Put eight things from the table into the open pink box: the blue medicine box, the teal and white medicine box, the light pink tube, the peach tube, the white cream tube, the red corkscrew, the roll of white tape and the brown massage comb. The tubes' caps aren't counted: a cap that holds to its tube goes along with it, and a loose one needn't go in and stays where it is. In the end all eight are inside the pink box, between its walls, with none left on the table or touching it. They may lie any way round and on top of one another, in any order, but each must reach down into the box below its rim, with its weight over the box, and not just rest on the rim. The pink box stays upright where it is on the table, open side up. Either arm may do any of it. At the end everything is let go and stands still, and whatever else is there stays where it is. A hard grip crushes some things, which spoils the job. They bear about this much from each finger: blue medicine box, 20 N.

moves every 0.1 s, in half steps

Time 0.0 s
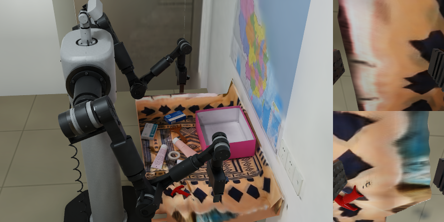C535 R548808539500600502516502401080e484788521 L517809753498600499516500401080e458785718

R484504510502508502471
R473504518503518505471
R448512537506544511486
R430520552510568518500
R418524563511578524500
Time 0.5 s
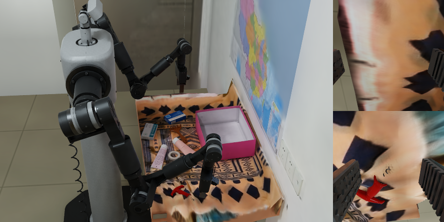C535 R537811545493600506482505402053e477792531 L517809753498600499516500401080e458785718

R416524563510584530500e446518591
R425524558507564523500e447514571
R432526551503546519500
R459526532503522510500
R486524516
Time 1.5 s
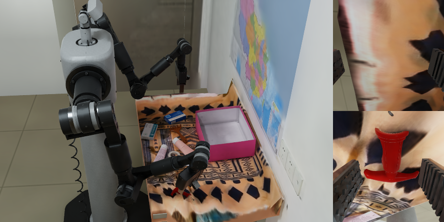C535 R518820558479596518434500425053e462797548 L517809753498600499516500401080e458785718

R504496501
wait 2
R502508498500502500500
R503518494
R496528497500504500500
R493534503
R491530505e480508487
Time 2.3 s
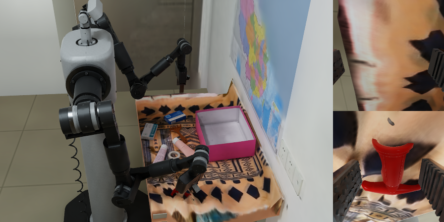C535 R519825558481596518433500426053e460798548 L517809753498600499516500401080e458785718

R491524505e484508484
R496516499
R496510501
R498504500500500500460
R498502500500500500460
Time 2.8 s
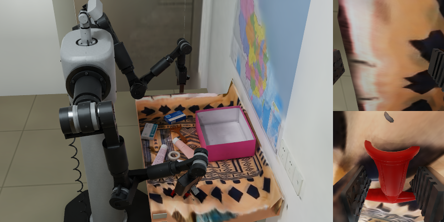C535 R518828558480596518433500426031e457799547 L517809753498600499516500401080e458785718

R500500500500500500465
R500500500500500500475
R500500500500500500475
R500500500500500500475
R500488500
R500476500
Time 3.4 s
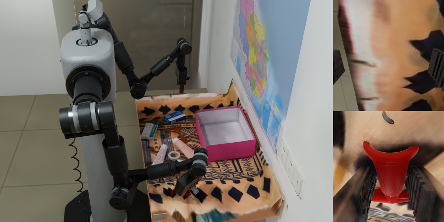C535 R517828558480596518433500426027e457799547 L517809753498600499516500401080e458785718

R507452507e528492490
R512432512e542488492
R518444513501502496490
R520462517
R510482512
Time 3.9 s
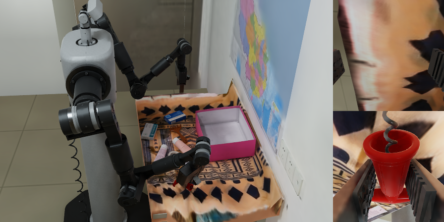C535 R520816561481596519432501427027e465796547 L517809753498600499516500401080e458785718

R501496504
hold
hold
R509488509500502498490
R516478518
R534460545503504494490
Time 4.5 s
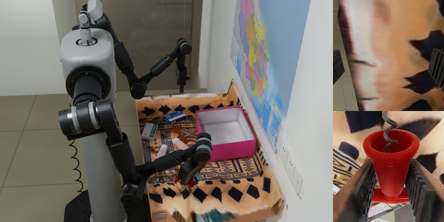C535 R522812564483597519430502428027e469794550 L517809753498600499516500401080e458785718

R551446568503506492490
R562442586503508492490e554460544
R569446593505510491490e552458544
R573452594506510489490
R573456597506510489490
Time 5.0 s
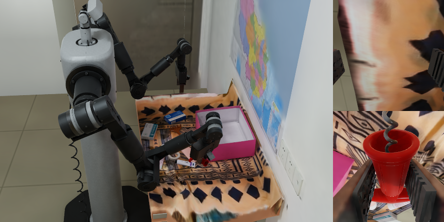C535 R539800586492597524424510436027e480784562 L517809753498600499516500401080e458785718

R568460601506510489490
R570462601506512489490e536458531
R570466603508512489490e537458522
R573472594506512489490
R572478599507512491490
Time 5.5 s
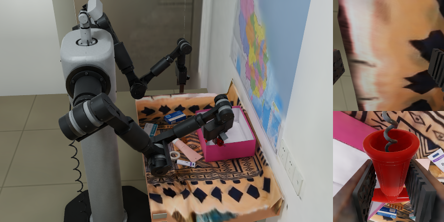C535 R559793612506596529418521447027e488773573 L517809753498600499516500401080e458785718

R572482603507512491490e533454523
R570494603507510491490e535458509
R571508593505510491490
R567532593507510493490
R559548592507508493490e525466506
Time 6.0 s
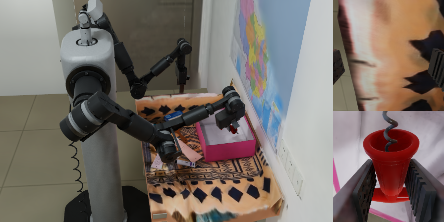C535 R578796638517592535415532459027e494762579 L517809753498600499516500401080e458785718

R543578569505508495490e520488487
R538600544503506494490
R519596525503504496490
R502584512502504500490
R499562504e508512475
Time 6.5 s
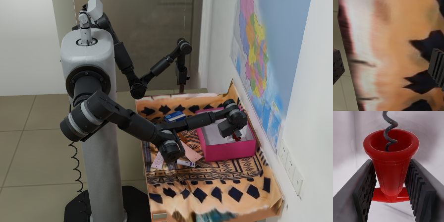C535 R585818648523590537414536465027e496762577 L517809753498600499516500401080e458785718

R496544499e513508469
R503528490
R503518496
R500510500500500500514
R500504500500500500514e511502481
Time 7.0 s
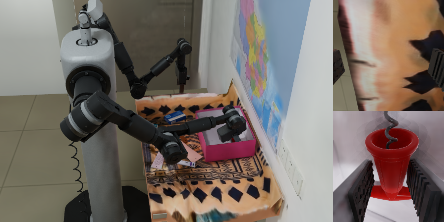C535 R585824648522590537413536465036e497762574 L517809753498600499516500401080e458785718

R500502500500500500509e511500481
R503502492
hold
hold
hold
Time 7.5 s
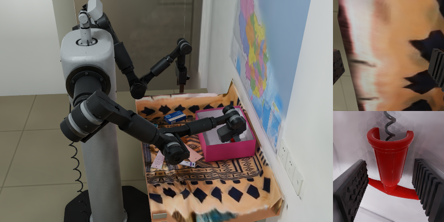C535 R585824648522590536414536464041e498762572 L517809753498600499516500401080e458785718

hold
R500482500
R500462500
R495424495496494497500
R485392490492486497500
R459388476487478494510e521494469
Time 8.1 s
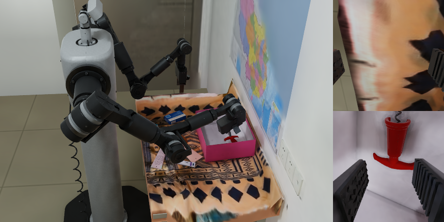C535 R581807646520592534417534457044e500761571 L517809753498600499516500401080e458785718

R435398462483472493510e518504458
R417430443479468495500
R402452439478464497500
R394476436478460497500
R394490436478460499500
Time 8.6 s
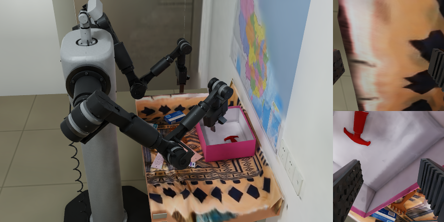C535 R556791631513597522437525426050e501766559 L517809753498600499516500401080e458785718

R388506433478460501500
R388514435478458501500
R394534438479460503500
R396550438481462505500
R411580447485464506500
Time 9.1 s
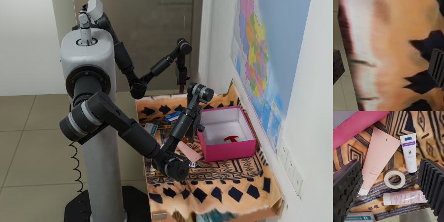C535 R528799615505600507470508405050e497775547 L517809753498600499516500401080e458785718

R427602457487468506500
R452606469489478506500
R474598484491484505500
R487566490493492503500
R495540495
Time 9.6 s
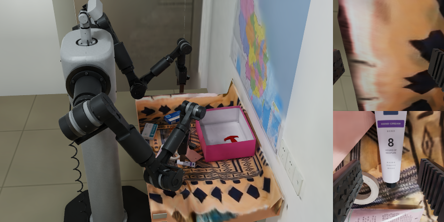C535 R519820610500600500485500401050e489782538 L517809753498600499516500401080e458785718

R498518498e486510500
R498506498e490508501
hold
hold
hold
R498506502501500506500
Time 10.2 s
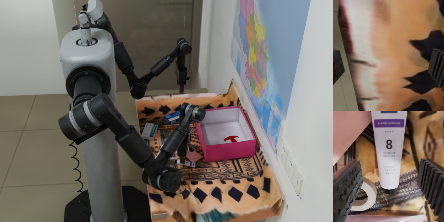C535 R518823610500600500486500401050e488783538 L517809753498600499516500401080e458785718

R496512501502500512500
R496520501503500519500
R496524501503502521500
R496524499502502512500
R496522501
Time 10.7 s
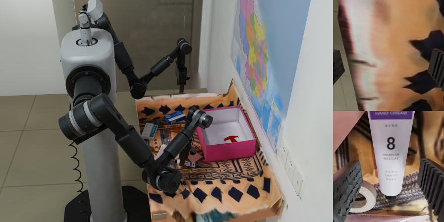C535 R517827610487599502485500401050e488783539 L517809753498600499516500401080e458785718

R496516499500500500495
R498510500500500500495
R498504500500500500490
R498502500500500500490
R500500500500500500490
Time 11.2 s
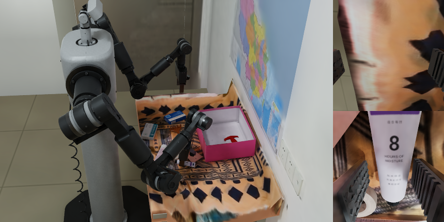C535 R517829611487599503485501401037e487784539 L517809753498600499516500401080e458785718

R500500500500500500490
R500500500500500500490
R500500500500500500490
R500500500500500500490
R500500500500500500495
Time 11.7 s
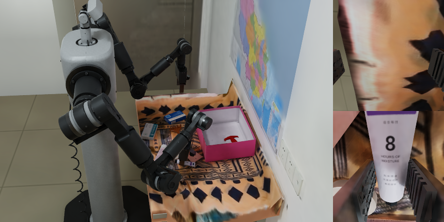C535 R517829611487599503485501401027e487784539 L517809753498600499516500401080e458785718

R500500500500500500490
R500500500500500500495
R500500500500500500495
R500488500500500500495
R500476500500500500505
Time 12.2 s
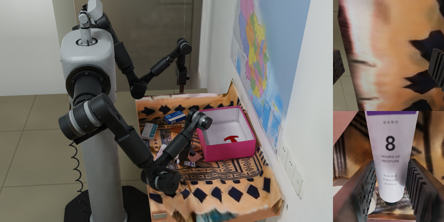C535 R517829611487599502485501401027e487784539 L517809753498600499516500401080e458785718

R502448502
R504426503
R507438505
R509454507
R503478505
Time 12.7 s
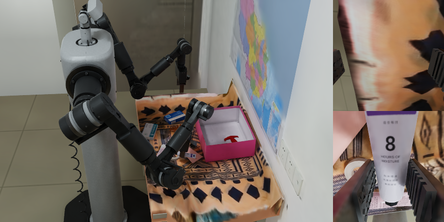C535 R518815611487599502485500401027e491780542 L517809753498600499516500401080e458785718

R502492502e495502507
hold
hold
hold
hold
R503484505
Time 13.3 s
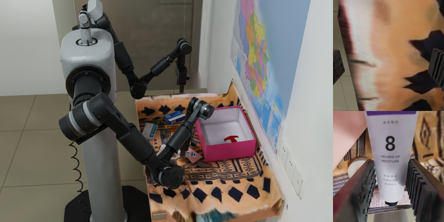C535 R518814611487599502485500401027e492779544 L517809753498600499516500401080e458785718

R505466507502500500500
R521430523506498501500
R535402537506500501500
R556402563506500499500
R567412579508498499500
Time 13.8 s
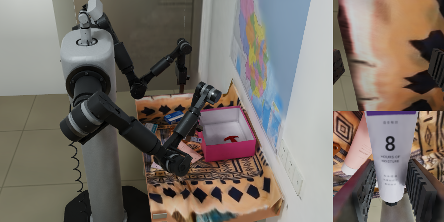C535 R526795620485599506486504401027e500769554 L517809753498600499516500401080e458785718

R578432592508500501500
R585450599508500501500
R583466599508498501500
R583474599508498501500
R567522582508500501500
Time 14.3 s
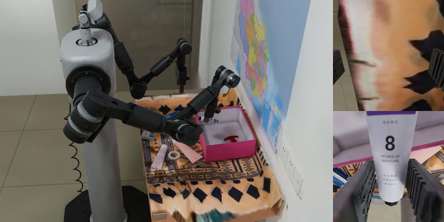C535 R548788645485598514487512402027e508747572 L517809753498600499516500401080e458785718

R549566564506500501500
R521604533506500503500
R502622512
R498618502504500503500
R494606499
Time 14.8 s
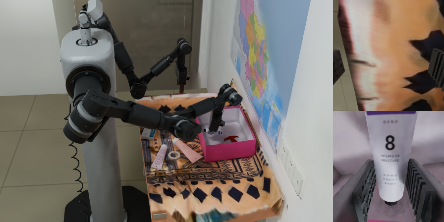C535 R554815652485597518486516402027e506745577 L517809753498600499516500401080e458785718

R494576497
R494552497
R498530500
R498516500
R500508502500500500514
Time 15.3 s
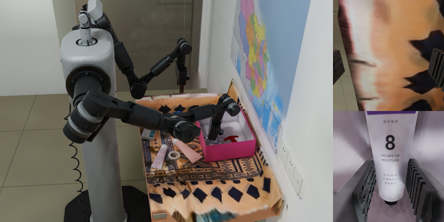C535 R553826651484597519486516402031e505746578 L517809753498600499516500401080e458785718

R498504502500500500514
R498502500500498500505e507494493
Re507494493
R503500494
hold
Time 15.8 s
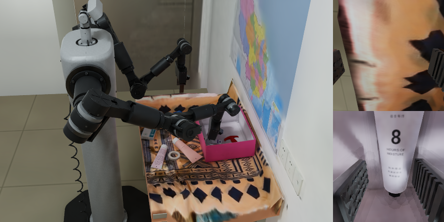C535 R553825652484597519487517402041e506745578 L517809753498600499516500401080e458785718

hold
hold
hold
R500484500
R502470500
R502436500
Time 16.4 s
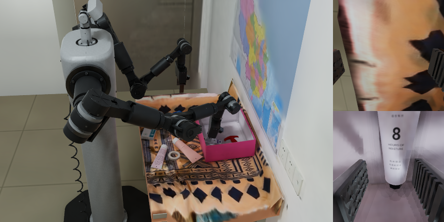C535 R553823652484597519487517402041e506745577 L517809753498600499516500401080e458785718

R502406500498498498500
R502388498497494492540
R498380498497490492540
R472404482495490491524
R450428468496490489500
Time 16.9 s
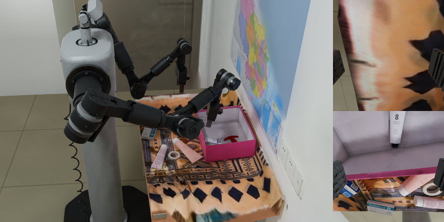C535 R549793649488598515494514401081e508745573 L517809753498600499516500401080e458785718

R426484453494488489500
R409522442493488491500e483580435
R400542439493486493500e476580432
R402546435491486491500
R402550437491486491500
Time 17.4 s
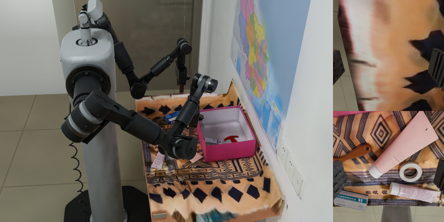C535 R528797636495600508505508400081e504762560 L517809753498600499516500401080e458785718

R402550439491488493500
R415566447493490495500
R428582455493490495500
R458586472494492497500
R485578492496494499500
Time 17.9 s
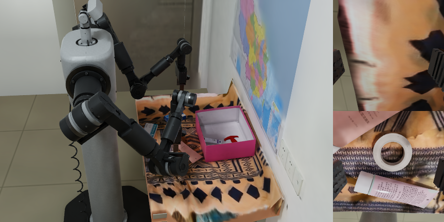C535 R508816625500600501515501401081e494776547 L517809753498600499516500401080e458785718

R495556495e475524492
R496534497e480518495
R496516499
R498504498
hold
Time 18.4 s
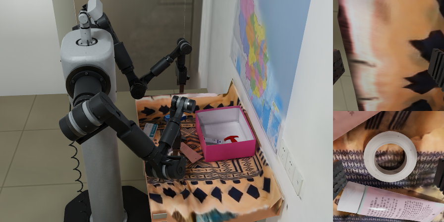C535 R508823624500600500516500401081e491779546 L517809753498600499516500401080e458785718

hold
R502508502
R504514501
R502522498
R502528498
R500526498
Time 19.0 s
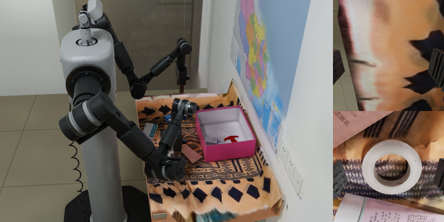C535 R509827625500600500515500401081e490780546 L517809753498600499516500401080e458785718

R500522498
R500514500
R498508500
R498504500500500500460
R500502498500500500460
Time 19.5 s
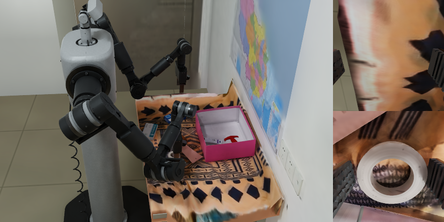C535 R509829624500600500515500401062e489781545 L517809753498600499516500401080e458785718

R500500500500500500460
R500500500500500500460
R500500500500500500460
R500500498500500500460
R500488500
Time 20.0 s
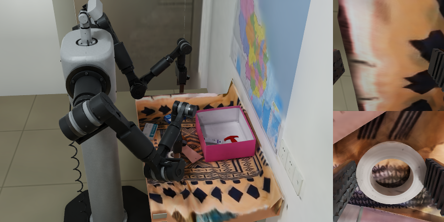C535 R509829624500600500515500401058e489781545 L517809753498600499516500401080e458785718

R500478500
R502454500
R504434503500496498490
R507442505502494498490
R507456505502494498490
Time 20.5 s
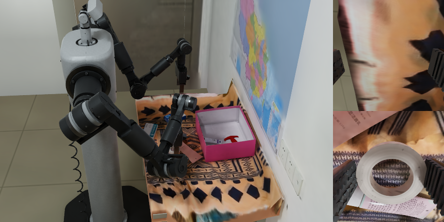C535 R509818624500600500518500402058e493778547 L517809753498600499516500401080e458785718

R504478501
R504492501e495502505
R500500500e493506505
hold
hold
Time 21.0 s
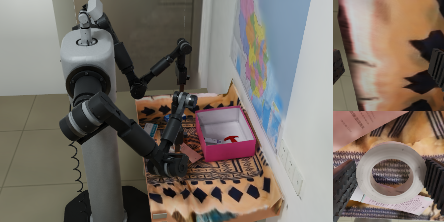C535 R510816624501600500519500402058e493777548 L517809753498600499516500401080e458785718

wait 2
R504484501500496500490
R508468501500492500490
R527436506500482500490
R543412508500472500490
R574410517502466498490
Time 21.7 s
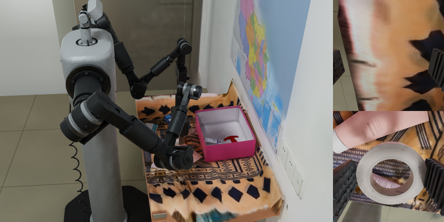C535 R516803625500600500537500407058e501768551 L517809753498600499516500401080e458785718

R596420520500460498490
R612442520500458498490
R620460522500458498490
R621484518498458498490e535428525
R620498520500458500490e526432532
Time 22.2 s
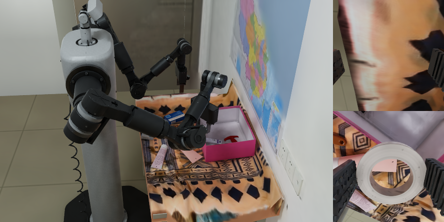C535 R543793630501600500569500428058e514749556 L517809753498600499516500401080e458785718

R606530520500460502490
R599558516500462500490
R571586512498466500490
R545604509498470500490
R520598505500480502490
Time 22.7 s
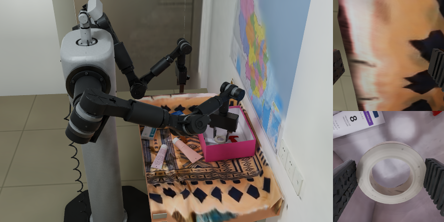C535 R567810634501600502590500457058e515740565 L517809753498600499516500401080e458785718

R504584501500490502490
R500562502
R496544501
R496526501
R498516500
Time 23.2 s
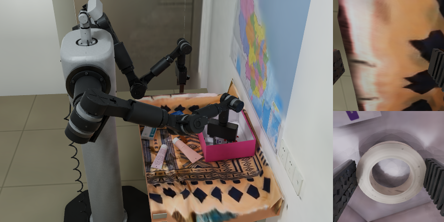C535 R567825634500600501592500461058e512741569 L517809753498600499516500401080e458785718

R500508500500498502514
R498504502500500500514
R498502502500500500510
hold
hold
